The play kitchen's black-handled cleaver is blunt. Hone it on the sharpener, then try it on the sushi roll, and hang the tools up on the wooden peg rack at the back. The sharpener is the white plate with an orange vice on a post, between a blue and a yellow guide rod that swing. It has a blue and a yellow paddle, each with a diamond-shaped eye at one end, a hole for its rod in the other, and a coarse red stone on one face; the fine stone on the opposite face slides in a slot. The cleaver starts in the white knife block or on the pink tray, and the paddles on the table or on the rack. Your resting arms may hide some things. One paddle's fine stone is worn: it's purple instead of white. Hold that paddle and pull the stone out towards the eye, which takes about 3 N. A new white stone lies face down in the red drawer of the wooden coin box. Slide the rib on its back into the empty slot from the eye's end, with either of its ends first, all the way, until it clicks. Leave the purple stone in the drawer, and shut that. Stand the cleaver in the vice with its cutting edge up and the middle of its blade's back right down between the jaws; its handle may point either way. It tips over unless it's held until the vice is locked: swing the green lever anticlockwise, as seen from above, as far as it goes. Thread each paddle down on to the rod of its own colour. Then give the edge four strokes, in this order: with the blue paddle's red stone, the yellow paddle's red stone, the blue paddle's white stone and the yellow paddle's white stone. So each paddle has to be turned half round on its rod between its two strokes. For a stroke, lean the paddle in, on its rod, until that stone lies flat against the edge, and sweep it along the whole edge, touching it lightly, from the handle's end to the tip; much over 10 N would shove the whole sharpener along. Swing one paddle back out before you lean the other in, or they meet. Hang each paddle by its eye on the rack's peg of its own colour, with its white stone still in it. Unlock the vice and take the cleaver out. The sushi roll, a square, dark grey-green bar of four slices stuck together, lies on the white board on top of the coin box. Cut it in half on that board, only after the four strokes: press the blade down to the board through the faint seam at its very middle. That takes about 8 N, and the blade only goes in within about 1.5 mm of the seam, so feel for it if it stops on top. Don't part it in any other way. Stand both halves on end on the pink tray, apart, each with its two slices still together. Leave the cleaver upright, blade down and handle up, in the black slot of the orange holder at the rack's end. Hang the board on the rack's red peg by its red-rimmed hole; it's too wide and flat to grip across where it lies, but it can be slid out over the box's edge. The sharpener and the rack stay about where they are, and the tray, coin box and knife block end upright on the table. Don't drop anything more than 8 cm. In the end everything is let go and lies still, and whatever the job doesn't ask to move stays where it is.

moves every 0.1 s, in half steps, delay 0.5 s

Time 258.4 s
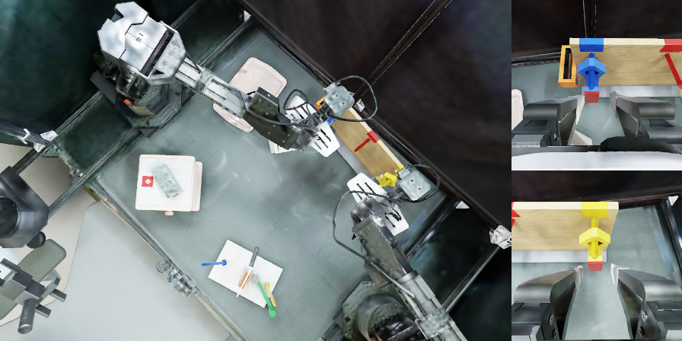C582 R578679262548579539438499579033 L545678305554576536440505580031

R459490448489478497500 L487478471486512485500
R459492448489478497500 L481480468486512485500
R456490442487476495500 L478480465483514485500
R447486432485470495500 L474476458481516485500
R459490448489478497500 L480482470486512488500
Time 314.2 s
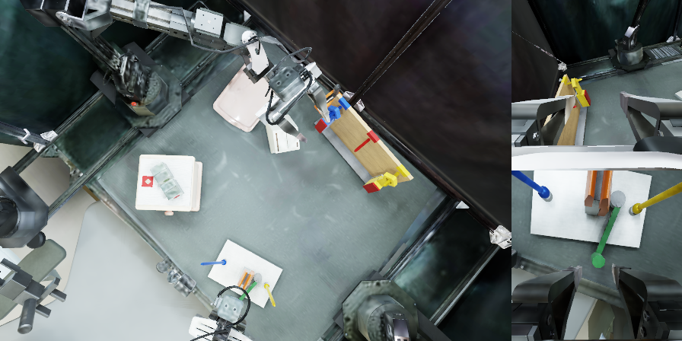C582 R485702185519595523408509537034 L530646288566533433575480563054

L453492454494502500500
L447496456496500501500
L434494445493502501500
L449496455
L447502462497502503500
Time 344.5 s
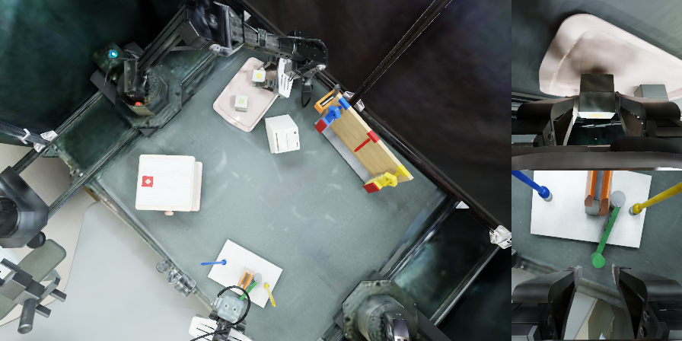C582 R485702185519595523408509537034 L502713352430571508512500599038

L501492501
L501492501
L503494500
L503494500
L503494500
L501496499
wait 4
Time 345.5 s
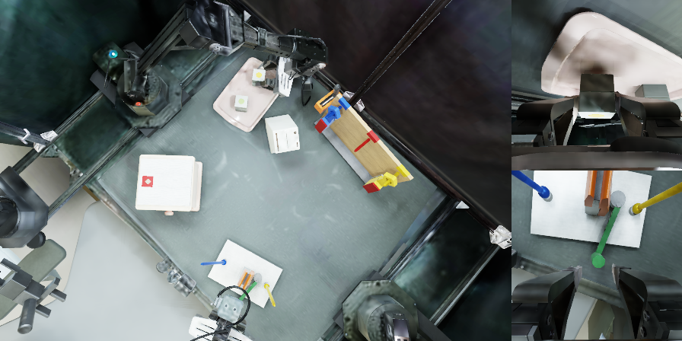C582 R485702185519595523408509537034 L502713353430571508511500599038

L500506500500500497500
L500512500
L497516500501498499500
L493514498
L492514500
L492516500
L490516498
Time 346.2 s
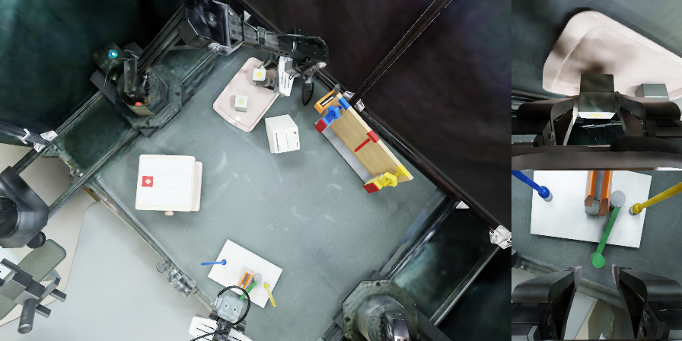C582 R485702185519595523408509537034 L503712353431572508511499599038

L490518498
L489520500
L489520500
L489518497
L487518498498500507500
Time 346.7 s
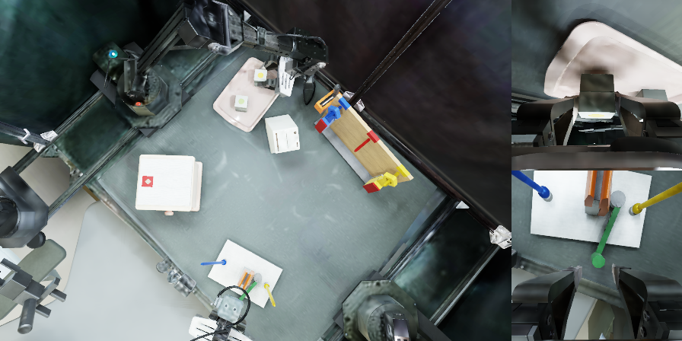C582 R485702185519595523408509537034 L504713353433574508510498599038

L487518498498500507500
L487518498500500506500
L490512498
L500500500500500500500
L500500500
hold
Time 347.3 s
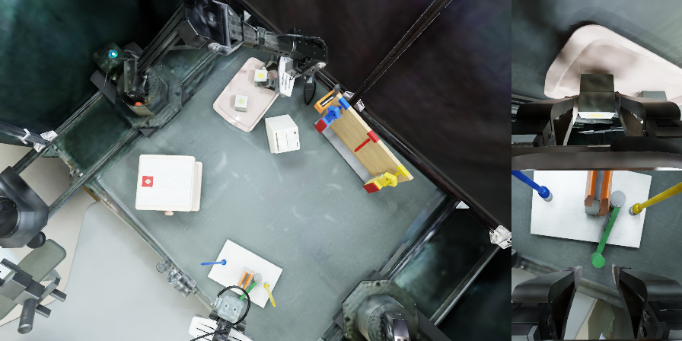C582 R485702185519595523408509537034 L504714353433574508510498599038

hold
L497502500500500500519
L497500500500500500519
L500500500500500500513
hold
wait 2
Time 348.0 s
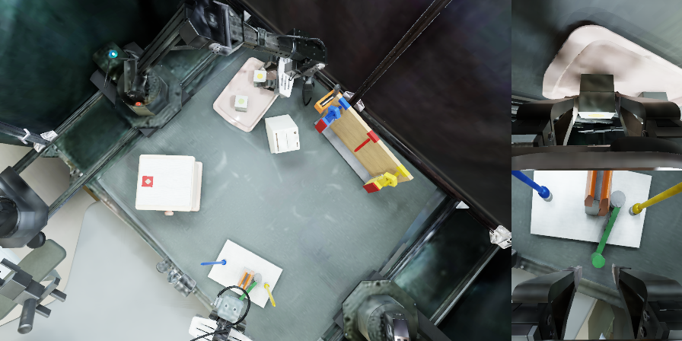C582 R485702185519595523408509537034 L503715353433574508510498599040

hold
L520476498
L538454497
L541434497
L531430495
L506428486496508498495
L486424477493514496495
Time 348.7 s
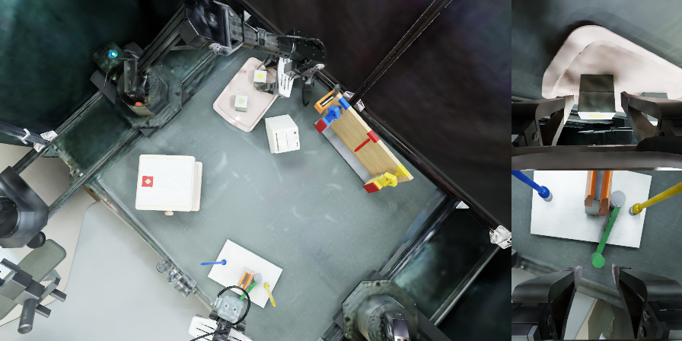C582 R485702185519595523408509537034 L503714353433573508510498599056

L463438464490520490490
L442458453490526490492
L433476450489528488495
L450484462492522491500
L449488463492520491500
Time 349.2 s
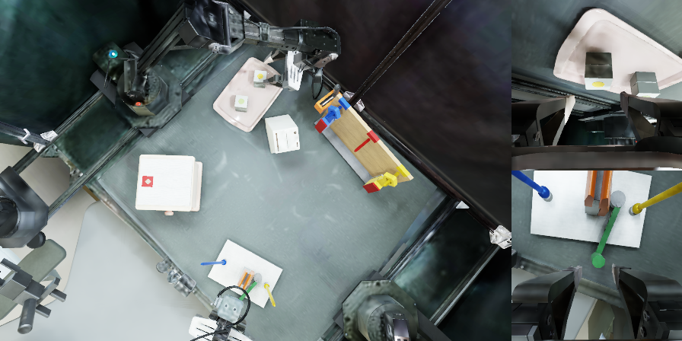C582 R485702185519595523408509537034 L508701353432573508510499599053

L440488463490522493500
L432486457488526490500
L450488465490522493500
L449490463492522491500
L440490460490522493500
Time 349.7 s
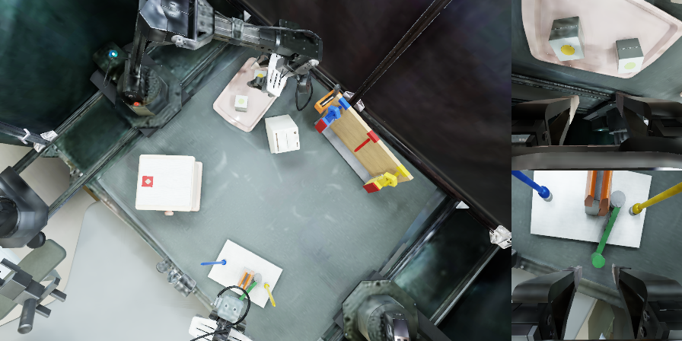C582 R485702185519595523408509537034 L496694345439578513525504597044

L432488454489526491500
L449494463492522494500
L447494465492522494500
L439494462489524494500
L429490454487528493500
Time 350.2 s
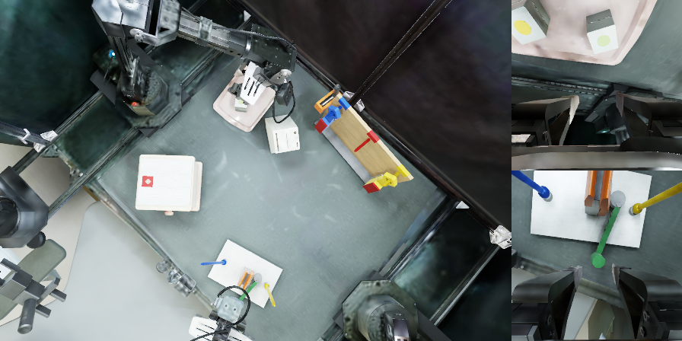C582 R485702185519595523408509537034 L483690338445582516539508592044

L449494463490522496500
L452496461490522496500
L446498455490524496500
L436496445489528491500
L454498458493522496500
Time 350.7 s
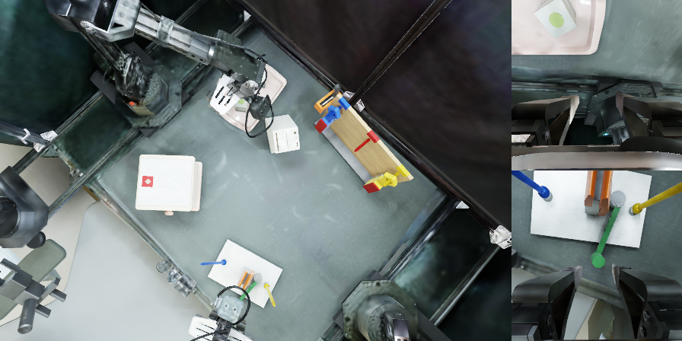C582 R485702185519595523408509537034 L470687330454587518553511584044

L460500452493522496500
L459500442490522496500
L452500429487528493500
L457500422487530493500
L464502421490530493500
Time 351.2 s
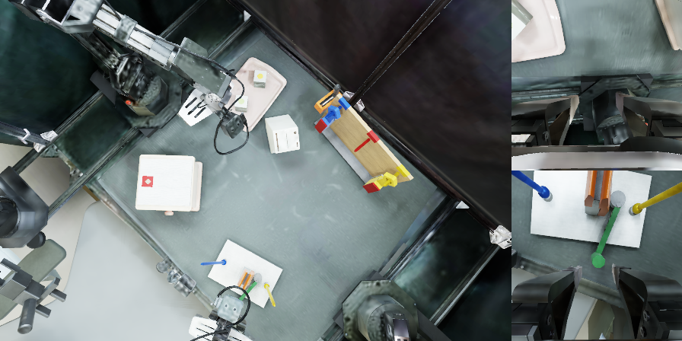C582 R485702185519595523408509537034 L458685321463591519568513572044

L468504417490528493500
L482502440493520496500
L489504436492520494500
L492504425492520494500
L487504408490526493500
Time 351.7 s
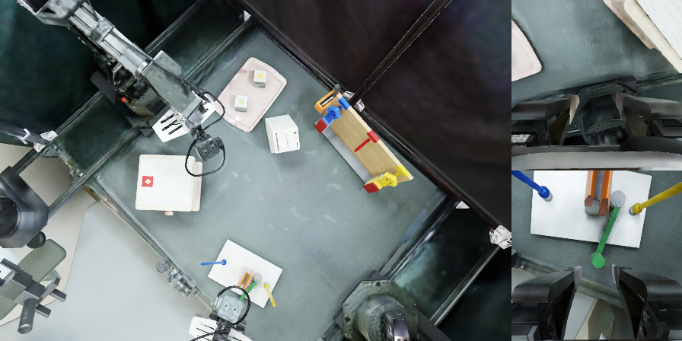C582 R485702185519595523408509537034 L448684307473595517582513556044

L489504428492520494500
L491506429492520494500
L492506422490522493500
L487506408490526493500
L488506426493520493500
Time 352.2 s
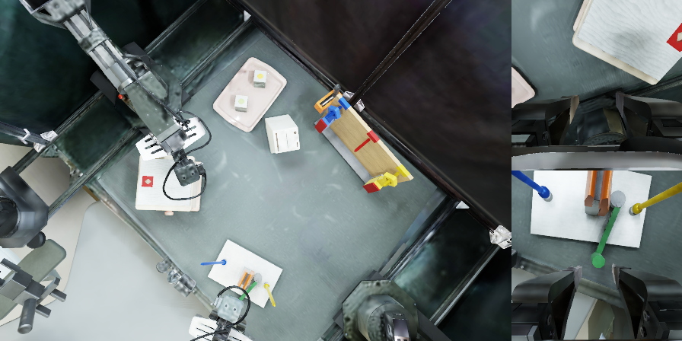C582 R485702185519595523408509537034 L444683293481597514590512541044

L489506428493520493500
L492506419492522491500
L487506408489526491500
L488506426492520494500
L489506428492522494500
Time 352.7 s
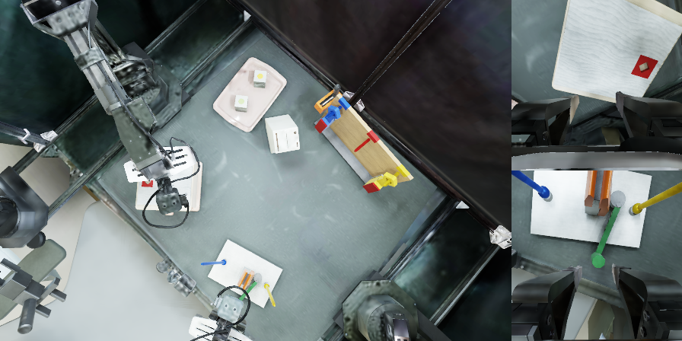C582 R485702185519595523408509537034 L442683280487599510596510528044

L491506426492522494500
L489506428493522493500
L489506436493520493500
L492506445494516494500
L494506462496512496500
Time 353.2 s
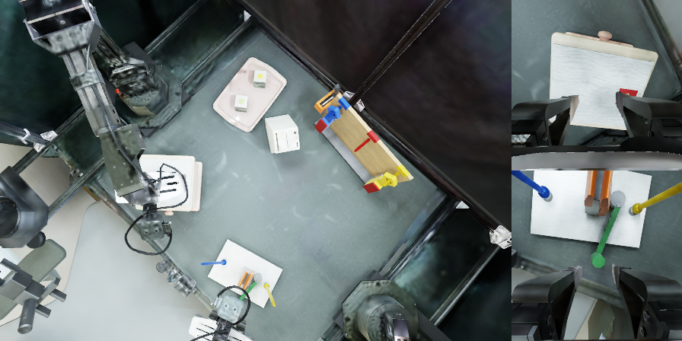C582 R485702185519595523408509537034 L440683266494600505599505514044

L495514472497508497500
L496520479497508500500
L495524480497506500500
L495524483499506499500
L495528486
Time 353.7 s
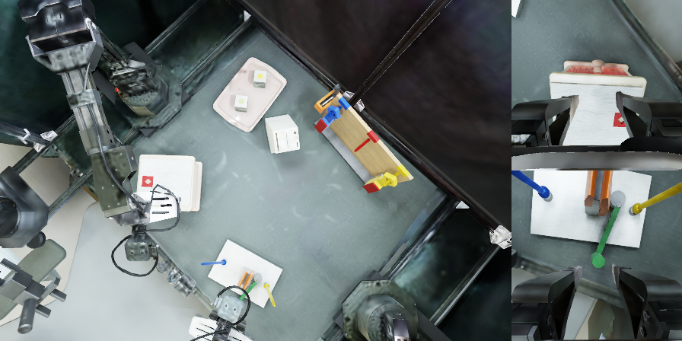C582 R485702185519595523408509537034 L438683255499600501600501502044

L492530488501506499500
L493530490501506499500
L495522491
L494518494
L493514496
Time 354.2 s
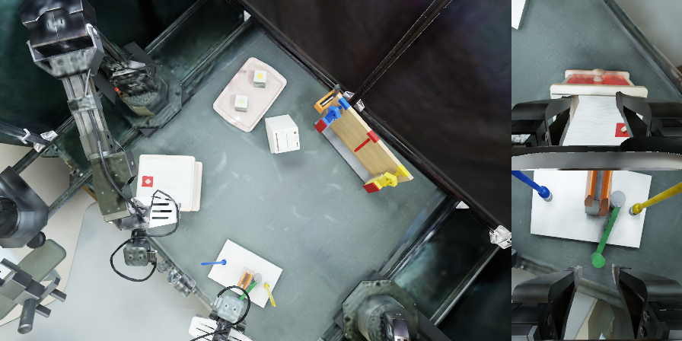C582 R485702185519595523408509537034 L438685252500600499600500500044

L493514496
L493514496
L494514497
L494510497
L496506498
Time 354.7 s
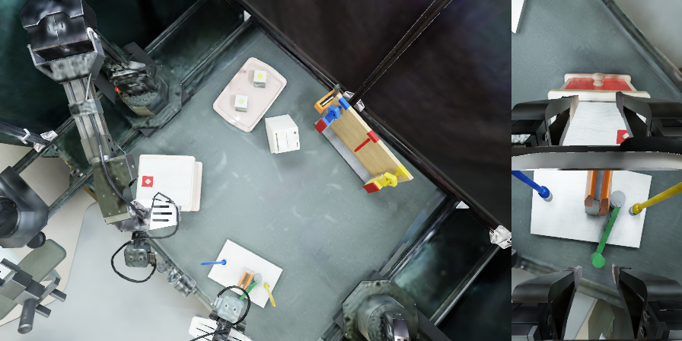C582 R485702185519595523408509537034 L438687251501600498600499499044

hold
hold
hold
hold
L503510500
L503520500
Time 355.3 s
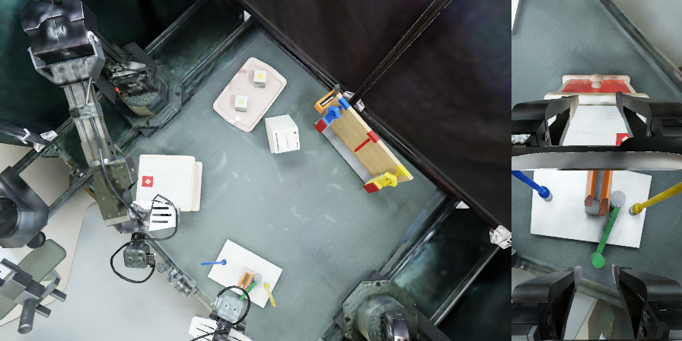C582 R485702185519595523408509537034 L437689250501600499600499497044

L503516500
L503508500
L501502510
L504502518
L504498527
L503494533
L506496541
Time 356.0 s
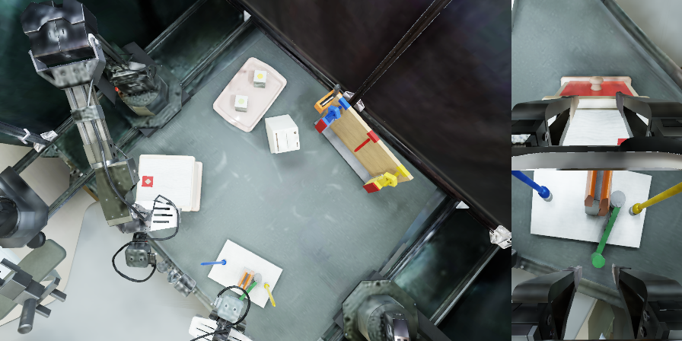C582 R485702185519595523408509537034 L437692250500600499600499497044

L507496545
L509496544
L510498540
L510500534
L509500524
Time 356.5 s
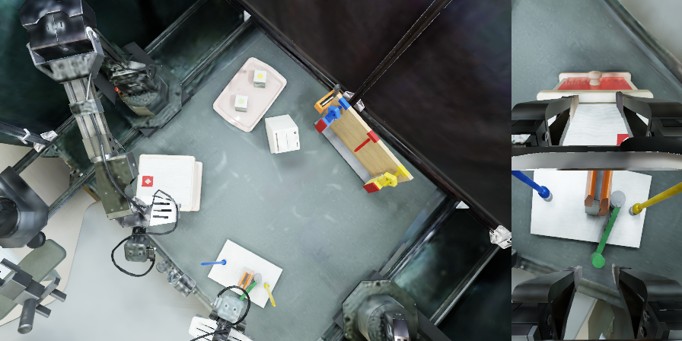C582 R485702185519595523408509537034 L436692254501600499600499496044

L509500521
L508500523
L509500527
L509502527
L509502524
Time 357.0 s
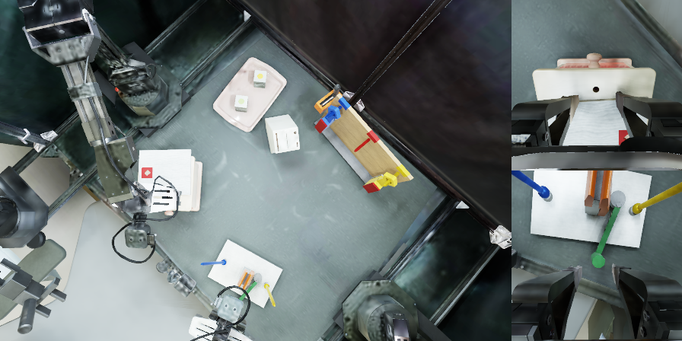C582 R485702185519595523408509537034 L437692261501600498600499495044

L508502517
L508502514
L508502512
L508502512
L508502512
